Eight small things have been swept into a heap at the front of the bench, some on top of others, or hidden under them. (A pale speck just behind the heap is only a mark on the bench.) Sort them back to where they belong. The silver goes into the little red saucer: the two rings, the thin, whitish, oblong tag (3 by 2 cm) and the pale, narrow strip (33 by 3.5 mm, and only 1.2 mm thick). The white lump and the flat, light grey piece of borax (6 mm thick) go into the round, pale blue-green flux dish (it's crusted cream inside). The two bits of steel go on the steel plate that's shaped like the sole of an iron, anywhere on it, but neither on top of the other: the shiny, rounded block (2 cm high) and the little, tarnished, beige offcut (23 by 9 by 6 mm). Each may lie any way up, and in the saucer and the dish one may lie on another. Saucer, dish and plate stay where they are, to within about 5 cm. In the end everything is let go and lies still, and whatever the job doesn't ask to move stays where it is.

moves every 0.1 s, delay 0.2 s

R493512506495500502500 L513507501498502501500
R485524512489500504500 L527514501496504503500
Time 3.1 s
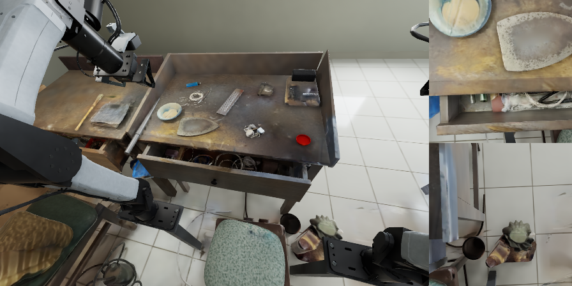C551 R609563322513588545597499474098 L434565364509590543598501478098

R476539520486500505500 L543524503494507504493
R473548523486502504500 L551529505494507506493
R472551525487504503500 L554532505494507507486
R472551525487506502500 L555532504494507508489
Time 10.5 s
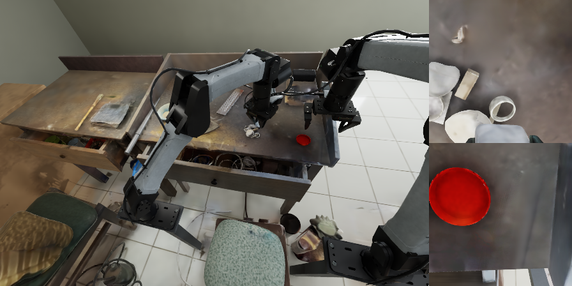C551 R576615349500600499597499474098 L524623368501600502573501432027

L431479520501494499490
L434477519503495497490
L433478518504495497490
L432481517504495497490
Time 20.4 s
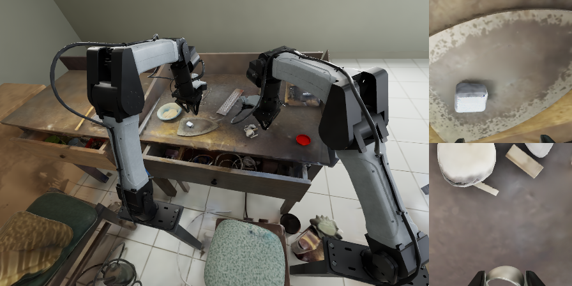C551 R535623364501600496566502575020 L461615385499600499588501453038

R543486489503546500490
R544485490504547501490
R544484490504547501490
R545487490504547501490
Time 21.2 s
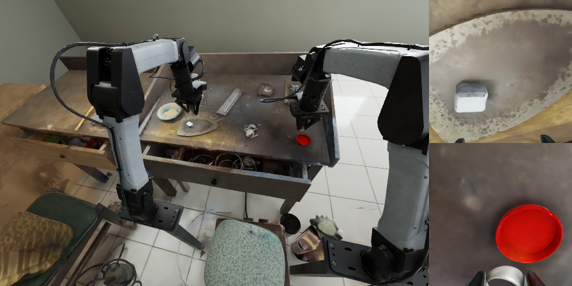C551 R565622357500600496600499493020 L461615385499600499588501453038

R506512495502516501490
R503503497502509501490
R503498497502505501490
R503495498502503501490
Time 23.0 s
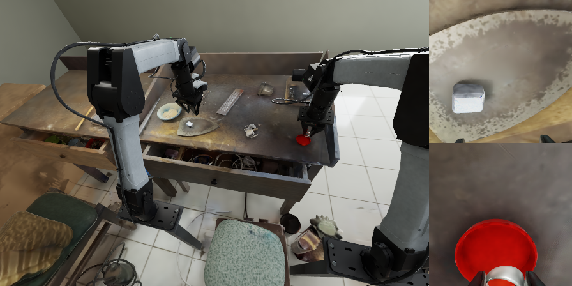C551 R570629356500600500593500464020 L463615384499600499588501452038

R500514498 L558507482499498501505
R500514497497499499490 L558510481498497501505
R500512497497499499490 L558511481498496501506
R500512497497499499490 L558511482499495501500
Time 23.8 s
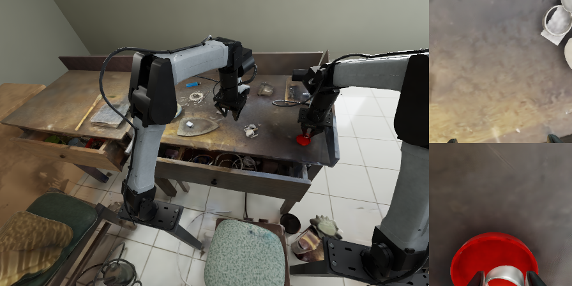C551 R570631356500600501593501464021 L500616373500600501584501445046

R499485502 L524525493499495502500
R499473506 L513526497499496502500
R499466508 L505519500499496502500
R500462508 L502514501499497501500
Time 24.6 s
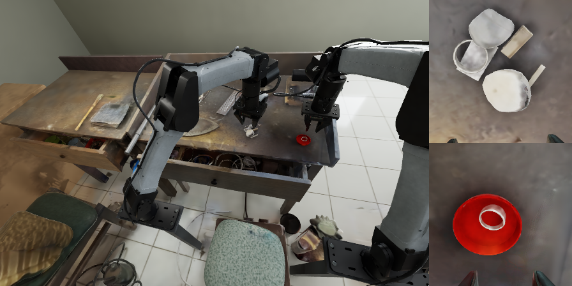C551 R571620354500600496593499463028 L517623368499600500585501447046

R508496485 L500508501
R504500493 L501504501
hold
hold
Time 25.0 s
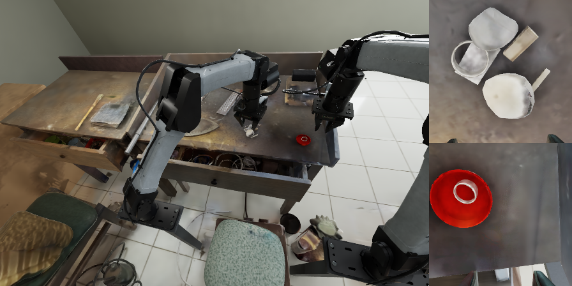C551 R575616349499600498593500462028 L517625367497600499585502448046

hold
hold
hold
hold
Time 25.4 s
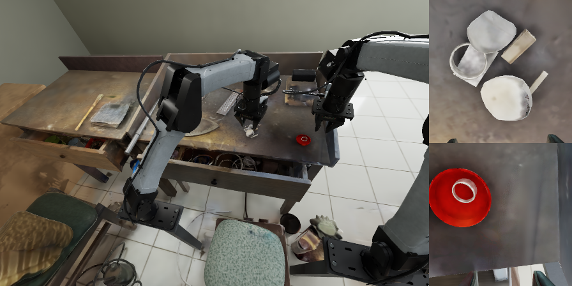C551 R575616349499600498593500463028 L517625368498600499586502449046

hold
hold
hold
hold
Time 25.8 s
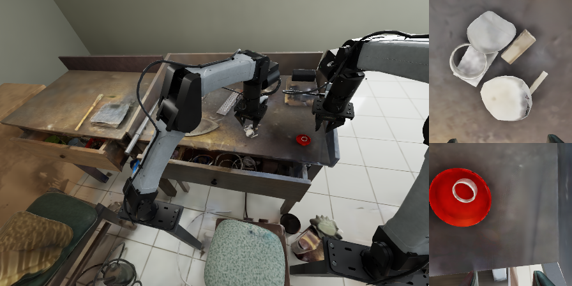C551 R575616349499600498593500464028 L517625368498600499586502449046

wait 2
L500509498500498500500
L500517496500497500500
L497521494499497501500
L493519492498498502500
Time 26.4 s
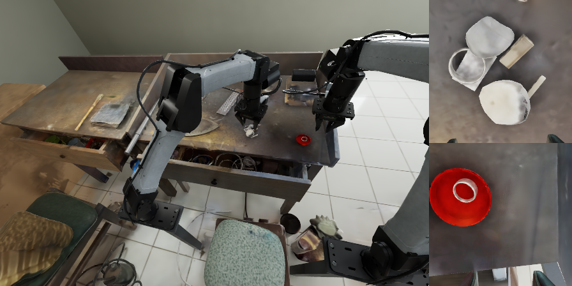C551 R575615349499600498593500464028 L518625368499600500586501449046

L495515495
L496513497
L497511498
L497513498
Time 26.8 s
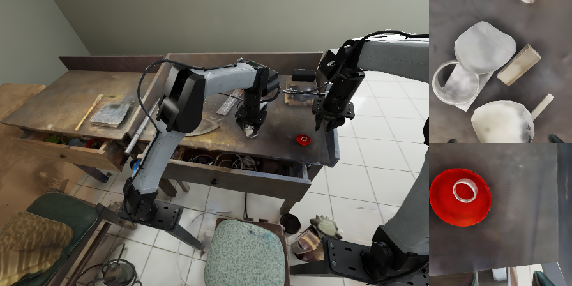C551 R575615349499600498593500464028 L518632367499600500587501450046

L498513499
L499514499498499502500
L499511500
L500504500
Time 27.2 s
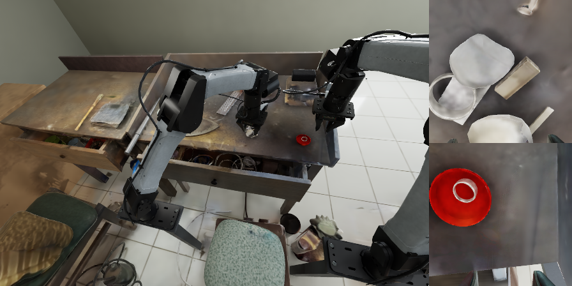C551 R575615349499600498593500464028 L519634368499600500587501450046

hold
L500498501
L500498501
L500498501
L500498501
L500498501
L500498501
L500498501
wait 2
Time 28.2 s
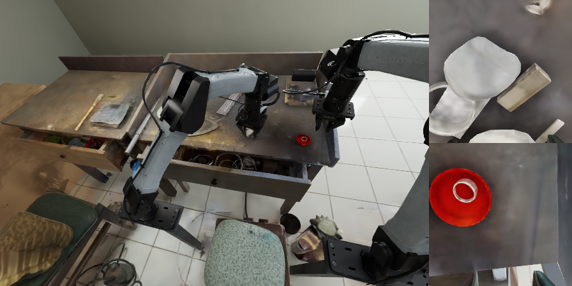C551 R575615349499600498593500464028 L518637368497600499587502451046

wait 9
L500499500500500500460
L500499500500500500460
L500499500500500500467
L500499500500500500467
L500499500500500500467
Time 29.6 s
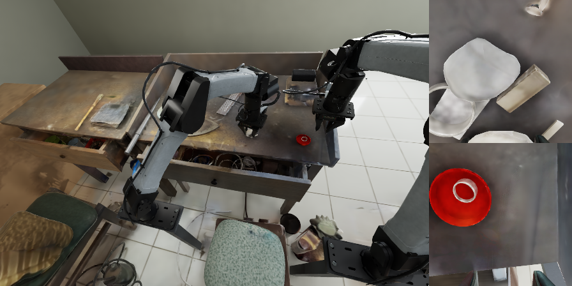C551 R575615349499600498593500464028 L518637368498600499587502451033

L501494500
L501490501
L502482502
L503478502
L503473502
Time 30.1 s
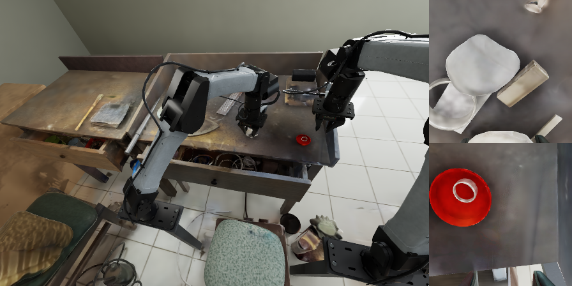C551 R575615349499600498593500464028 L518635368497600499587502451033

L503468502
L494465507
L486465512502498498490
L468471520502497498490
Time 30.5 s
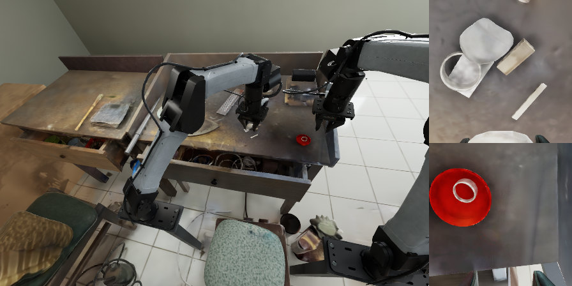C551 R575615349499600499593500464028 L518627368497600498587502451033

L453474530502495498490
L440483533501494499490
L436494533500494500490
L437501530499495501490
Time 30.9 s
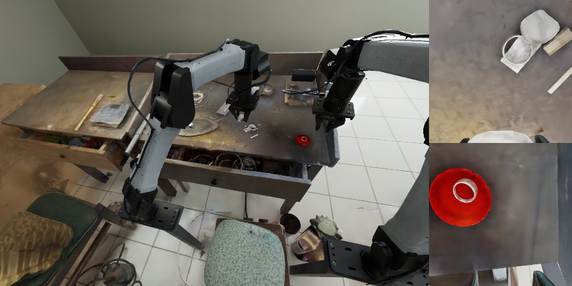C551 R575615349499600499593500464028 L508618374498600500590501457033

L437503528498495501490
L438501529499495501490
L438499529500495500490
L438499529500494500490
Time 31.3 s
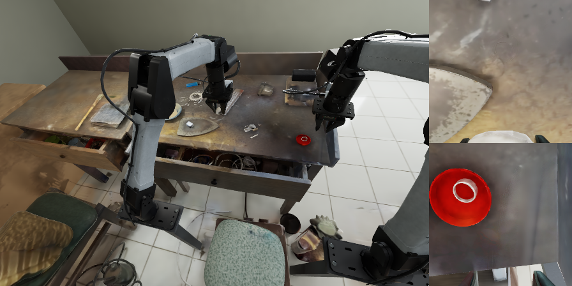C551 R575615349499600499593500464028 L487617385498600499594501467033

L438499529500494500490
L438500529500494500490
L439499531500495500490
L439502532500495500490
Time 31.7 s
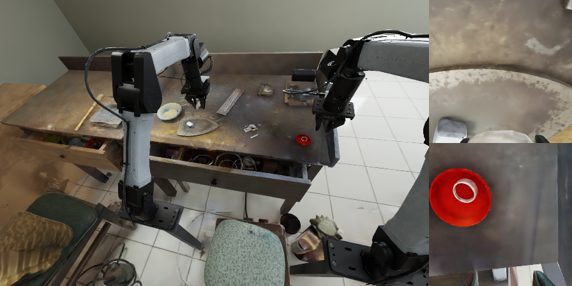C551 R575615349499600499593500464028 L465617395499600499598501479033

L439510533498495501490
L439517531500496501490
L440518532503496500490
L448526526502497500490
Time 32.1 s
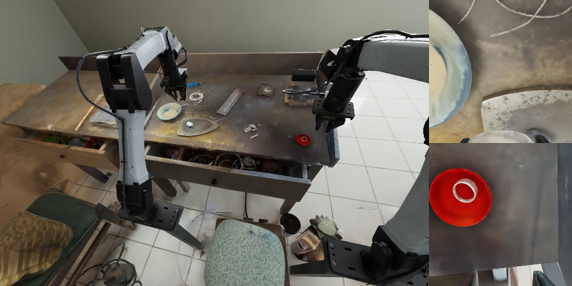C551 R575615349499600499593500464028 L447613405499600502599501488033

L457535524500498501490
L476545513495501501490
L490549505492503500490
L497542501492503500490
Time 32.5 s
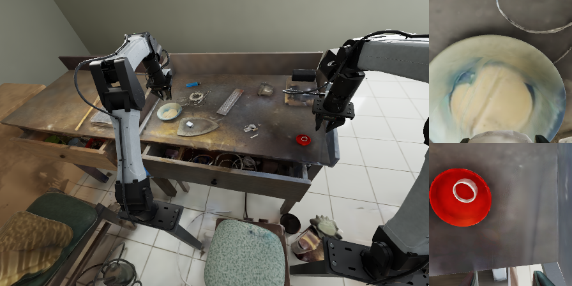C551 R575615349499600499593500464028 L427618414499600507600501497033

L498535501494502500490
L498528502496502500490
L498524502497502500490
L499522500497502500490
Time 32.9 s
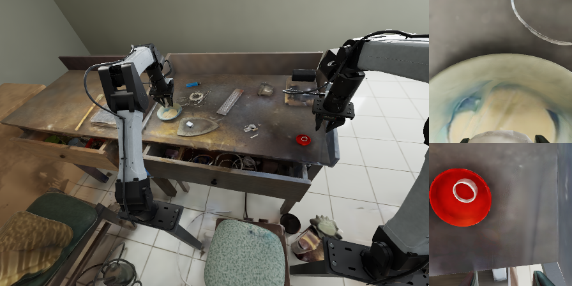C551 R575615349499600499593500464028 L426628415499600501600501496033

L498522498496501500490
L499522496495501500490
L499522495495501500490
L499521495495501500490
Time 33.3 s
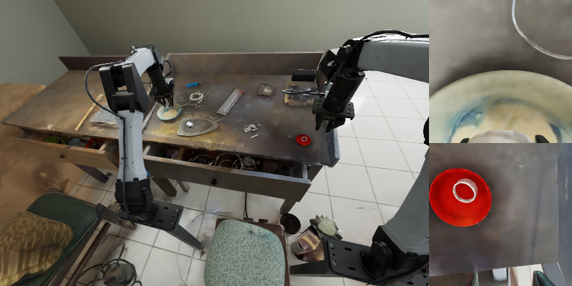C551 R575615349499600499593500464028 L426629416499600503600501495033

L498521495495501500490
L498521494494502500490
L499521494494501500490
L499518495495501500490
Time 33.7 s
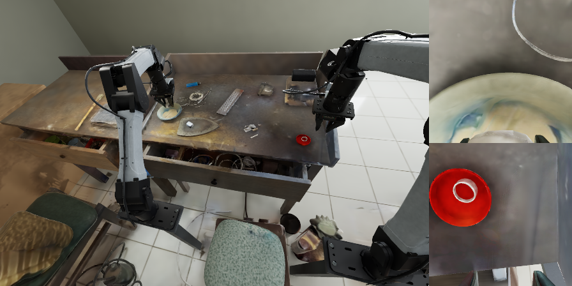C551 R575615349499600499593500464028 L426629416499600503600501495033

L499510496
L499502498
L499500498
hold
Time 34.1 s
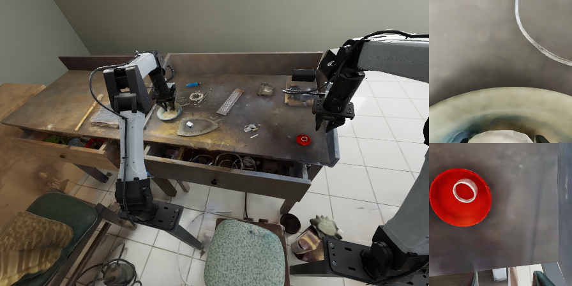C551 R575615349499600499593500464028 L426634415499600498600501494033

hold
hold
hold
hold
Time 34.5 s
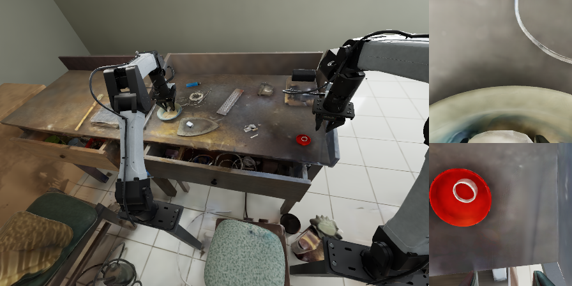C551 R575615349499600499593500464028 L426635415499600498600501494033

hold
L499498501
L500498501
L500498501
L500498502
L500498501
L500498501
L500498502
L500498501
L500498502
R484501504500505500500 L500498502501500500514
R469502509500510500500 L500498502501500500510
R450504516500519500500 L500492503502500500508
R437509519498526500500 L500486505
R432517518495533500492 L500466506506500500500
R432519517495538500492 L500452506510500500500
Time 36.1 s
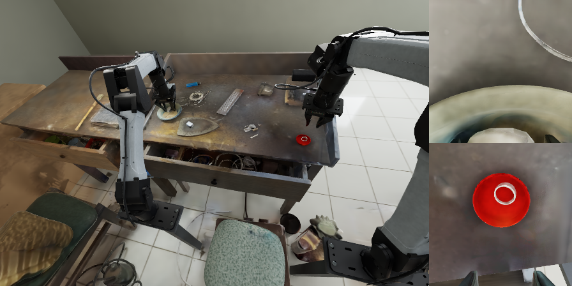C551 R568613352499600503591502459028 L426635415499600498600501494043

R432518518496540500494 L509461493504500500500
R432517518497541500500 L519465484500500500500
R440524516498537500500 L532475474497500500500
R448532513498533500500 L544485467496500500500
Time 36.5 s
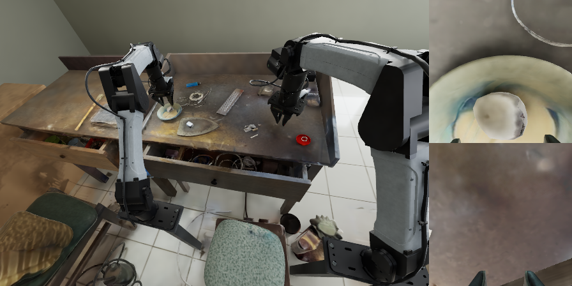C551 R545615359499600502576502435019 L426626415499600501600501494043

R467536506496526499500 L553488460
R481538502495520498500 L553486459
R492529499495513498500 L551484459502498500500
R496521498496508498500 L549485458503497500500
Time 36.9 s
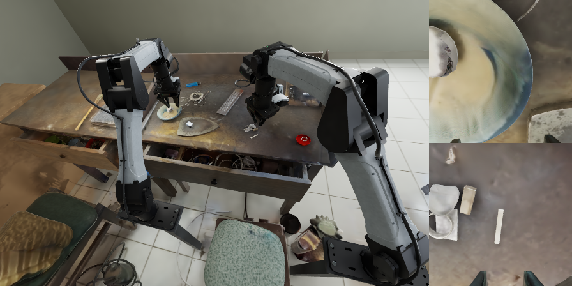C551 R526620365498600503552504414019 L438621404499600495600501492043

R496515498498505499500 L545488461502497500500
R496514498498503499500 L540490464501496500500
R497514496497502498500 L532493472501496500500
R498514494496501498500 L525494477501496500500
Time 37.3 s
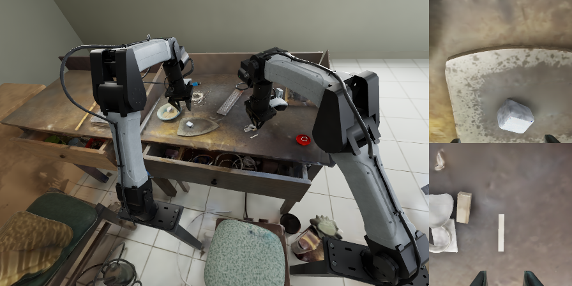C551 R525623365498600503544503410019 L453617391498600497600501491043

R498514495496500498500 L516495485501497499500
R499512496497500498500 L509496491
R500507498 L506497494
L505497494
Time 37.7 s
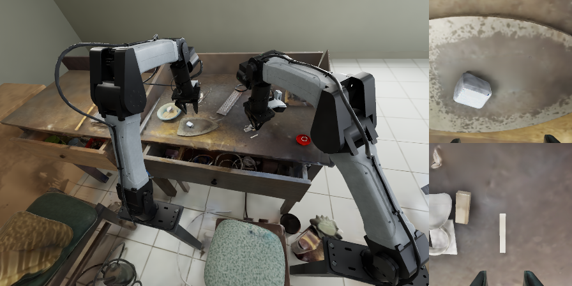C551 R524625365499600501543501410019 L460616386498600497600502493043

L505497495
L505497495
L505497496
L503498497
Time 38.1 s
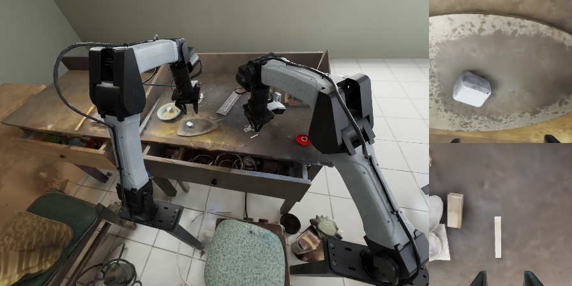C551 R524627364500600500543500410019 L460616385498600498600502494043

L501500498
L500501499
hold
hold
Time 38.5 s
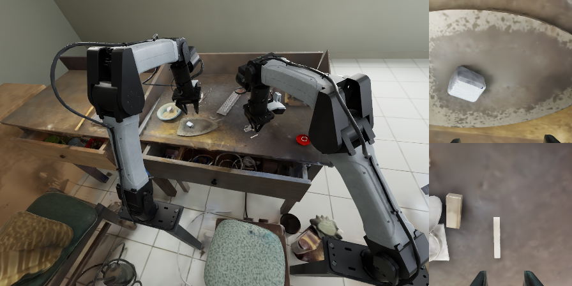C551 R524627364500600500543500410019 L461615385499600498600501494043

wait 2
R500509498
R500517497
R502522494
R503517492497500499500
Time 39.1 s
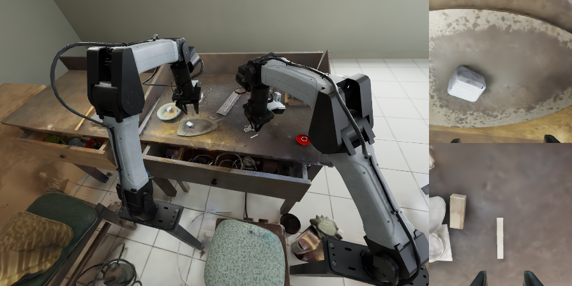C551 R524628365500600501543501410019 L461615385498600498600501494043

R502511494
R501510497
R501513497
R501514497
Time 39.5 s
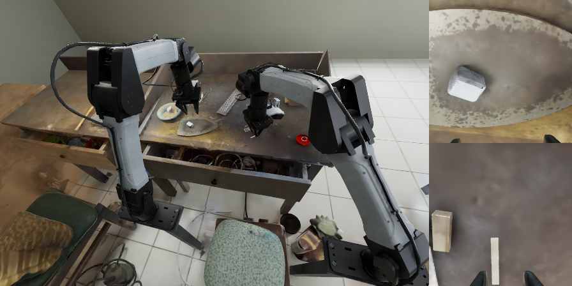C551 R524633364501600499543499410019 L461615385499600498600501494043

R500514499
R499514500
R499511500
R498504502
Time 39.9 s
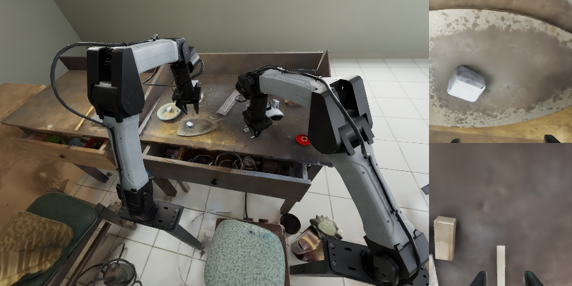C551 R524636365500600500543499410019 L461615385499600498600501494043

hold
hold
hold
hold
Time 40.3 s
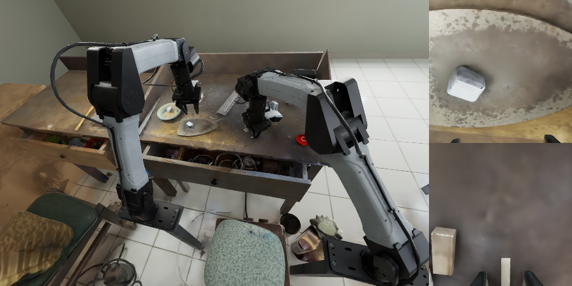C551 R523637365501600499543499410018 L461615384499600498600501494043

R500503500
R500505500
R500505499
R500505498
R500505498
R500505498
R500505498
R500504498
R500504498
R501504498
R500504498
R500504498499500500495
R501504498499500500495
R501504497499500500492
R501504496498500500493
R502504496498500500495
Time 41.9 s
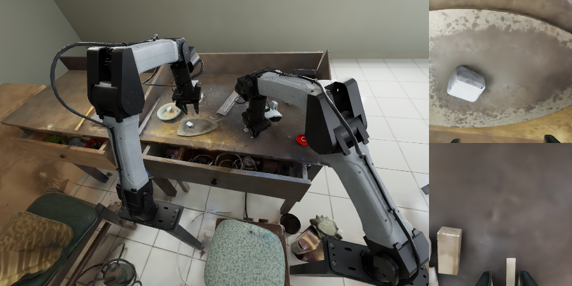C551 R523637366500600500543500410012 L461615385499600498600501494043

R501504496498500500495
R501504496498500500495
R501504496
R501504496
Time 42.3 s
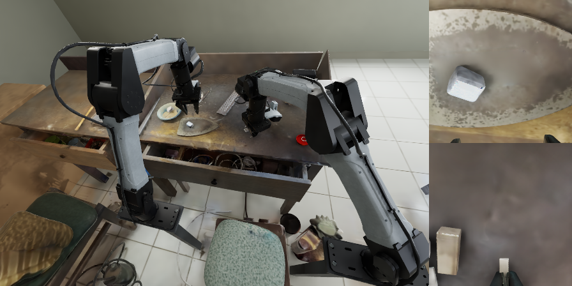C551 R523637366500600500543500410002 L461615385499600498600501494043

R501504496
R501504496498500500506
R501504496
R501504496
R501504496
R501504496
R501504496
R501504496
R501504496
R501500497
R501495497
R501488498
R500480499
R498470503502500502500
R496460507506500503500
R503452506507493503500
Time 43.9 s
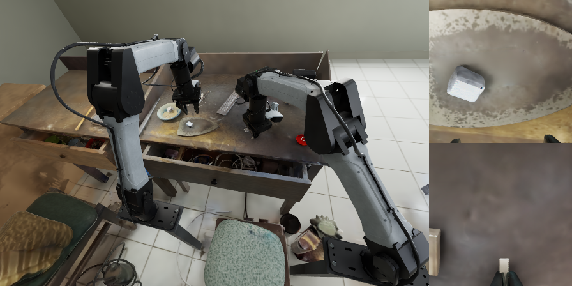C551 R524637364502600496543495410002 L461615385499600498600501494042

R510445504507487504500
R524442502506476504500
R536439501506467504500
R547449498505461503500
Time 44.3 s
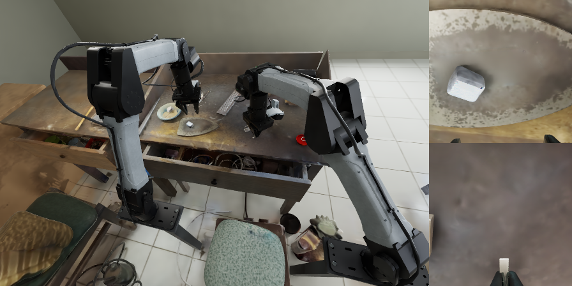C551 R525634362503600494547493412002 L461615385499600498600501494042

R550463495504457503500
R547472492504454502500
R544475493505453503500
R544473493505452503500
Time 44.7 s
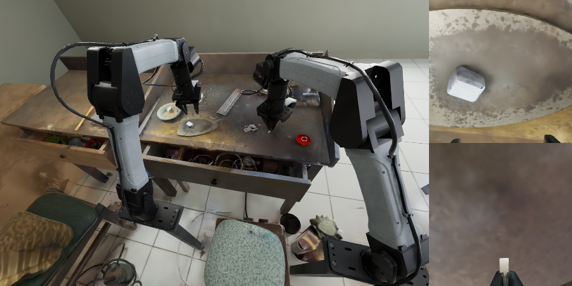C551 R540625360502600494575494435002 L461615385499600498600501494042

R545472494506452503500
R547477494506452503500
R547483494506453503500
R536494495506457502500
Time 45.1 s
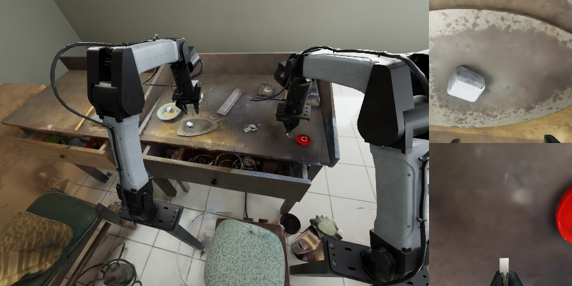C551 R552625357501600493594496467002 L461615385499600498600501494042

R525503498506462502500
R513503499505473501500
R506498500505483501500
R503489503505491501500
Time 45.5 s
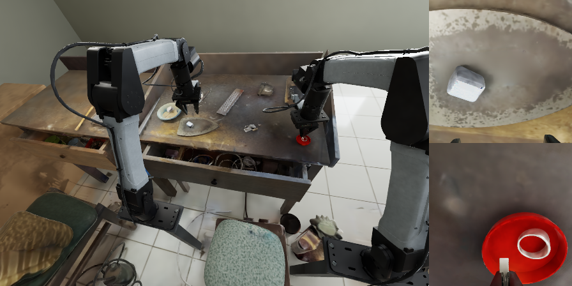C551 R565630355500600494600501509002 L461615385499600498600501494042

R503484504505495501500
R503482505505497501500
R503482505505498501500
R503482505505499500500
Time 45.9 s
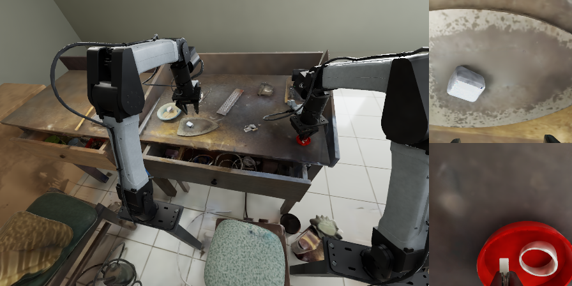C551 R565633354500600494598501519002 L461615385499600498600501494042

R503482505505499500500
R503482505505500501500
R503484505505500500500
R502491503
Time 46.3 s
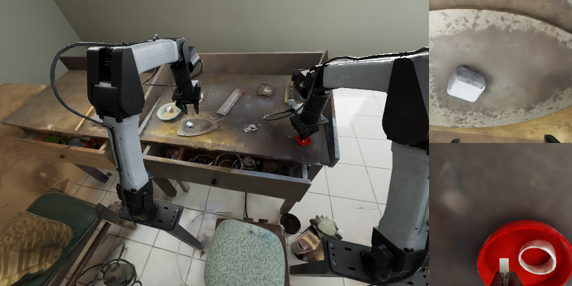C551 R566632354500600495598501521002 L461615385499600498600501494042

R500497501
hold
hold
R499506500 L515501497500498500500
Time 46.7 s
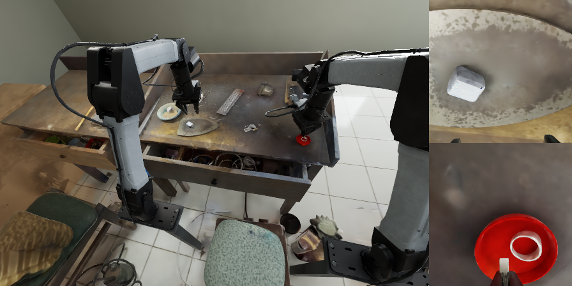C551 R566629355499600499598501521002 L461615385499600498600501494042

R499512500 L530501495500497500500
R499516499 L550502491500494500500
R500518496 L562504492500490500500
R500517496497500500500 L567507492499486501500
R500516496497500500500 L566511490498483501500
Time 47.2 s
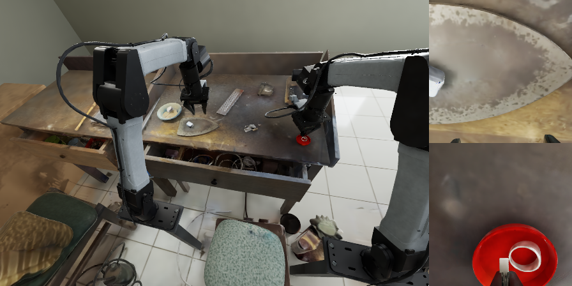C551 R566630356499600501598500521002 L472614382499600500600501494042

R500515496497500500500 L566511490499482501494
R500515495496500500500 L566510491499481501494
R499514496496500500514 L567511491500481499500
R499514496496500500507 L567513491502481497500
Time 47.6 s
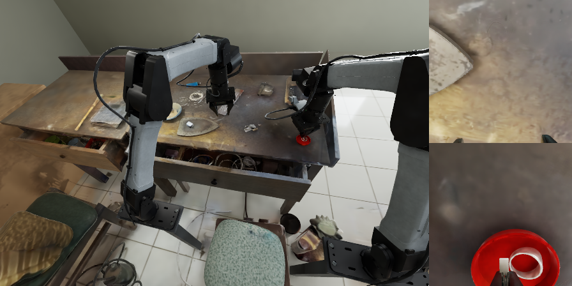C551 R566631356499600502598500521002 L495615378499600500600501503038

R499508498496500500500 L557519492502483496500
R499502500496500500500 L548525493502485496500
R499488501 L530529496500488499500
R498474505 L517531499498490501500
